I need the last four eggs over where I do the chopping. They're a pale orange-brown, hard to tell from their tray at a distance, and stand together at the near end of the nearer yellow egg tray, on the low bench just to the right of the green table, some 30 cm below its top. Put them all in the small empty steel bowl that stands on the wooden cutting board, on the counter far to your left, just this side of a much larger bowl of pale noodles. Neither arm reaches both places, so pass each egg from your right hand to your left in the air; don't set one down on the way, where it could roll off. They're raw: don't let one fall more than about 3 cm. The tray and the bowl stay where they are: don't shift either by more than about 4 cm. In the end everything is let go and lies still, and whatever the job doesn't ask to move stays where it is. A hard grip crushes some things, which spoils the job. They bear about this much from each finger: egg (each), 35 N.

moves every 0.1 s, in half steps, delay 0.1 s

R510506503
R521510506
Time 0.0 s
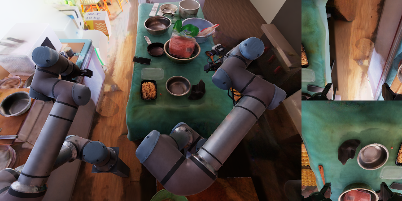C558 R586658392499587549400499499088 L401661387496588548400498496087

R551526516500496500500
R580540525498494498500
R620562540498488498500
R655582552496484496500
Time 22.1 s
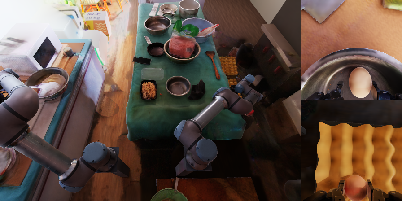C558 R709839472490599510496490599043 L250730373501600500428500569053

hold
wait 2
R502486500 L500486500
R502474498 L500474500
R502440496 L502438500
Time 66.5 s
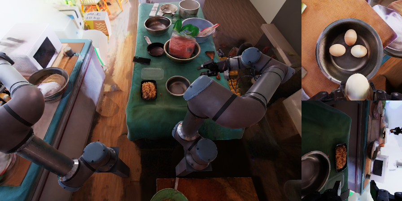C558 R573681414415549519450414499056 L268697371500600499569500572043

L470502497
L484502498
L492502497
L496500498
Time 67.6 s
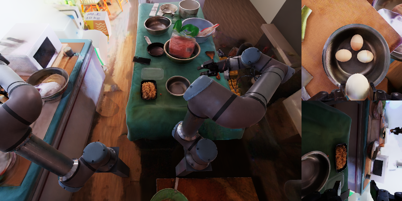C558 R573681414415549519450414499056 L264698371500600499569501572043

L496556504
L493584505
L491608505
L492626503
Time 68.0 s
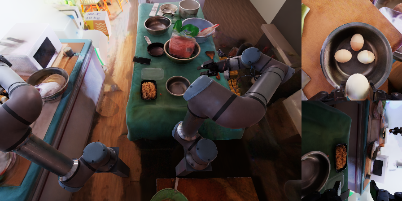C558 R573681414415549519449414499056 L263705371500600499569501572043

L494626501
L496626502
L498610500
L498598500
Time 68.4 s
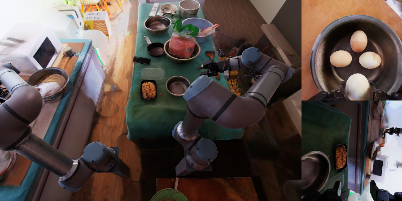C558 R573681414415549519449414499056 L263718371500600499569501572043

L498574500
L498556500
L498536500
L500522500
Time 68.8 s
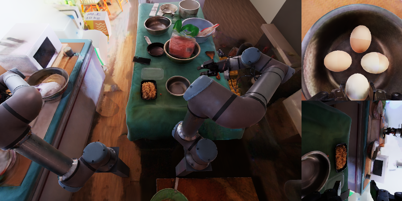C558 R573681414415549519449414499056 L262728371500600499569501572043

L500514500500500500514
L500508500500500500510
L500492500500500500510
L500476500500500500510
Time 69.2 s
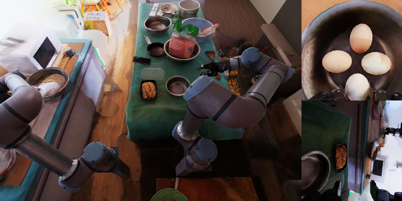C558 R573681414415549519449414499056 L262729371500600499569501572043

L500434500500500500509
L500394500
L500360500
L502342500
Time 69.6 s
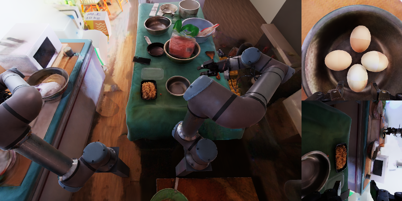C558 R573681414415549519449414499056 L263723371500600499569500572053

L504342498
L506346499
L508374499
L508400499
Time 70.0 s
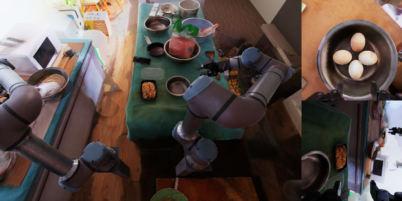C558 R573681414415549519449414499056 L263706371500600499569500572053

L506434501
L504458500
L502476502
L502486502
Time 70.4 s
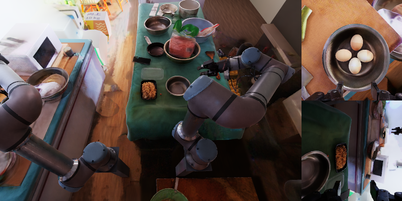C558 R573681414415549519449414499056 L263697371500600499569500572053

L502490502
L500492502
L500496500
hold
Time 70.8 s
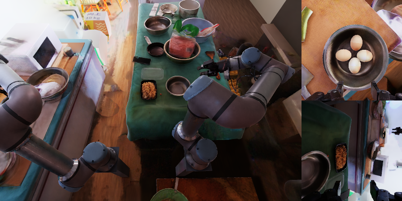C558 R573681414415549519449414499056 L264695371500600499569501572053

hold
hold
hold
hold
